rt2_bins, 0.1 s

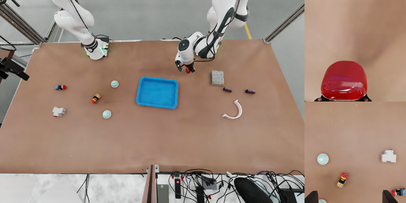R 563 -545 521, 14 -2 -99, -8 -100 0, 88. L 223 347 75, -13 41 -90, -94 -35 -2, 35. Camera 816 24 948, -33 -1 -94, 0 100 -1

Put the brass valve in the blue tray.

0 128 128 128 128 128 128 0 144 109 130 128 128 128 255
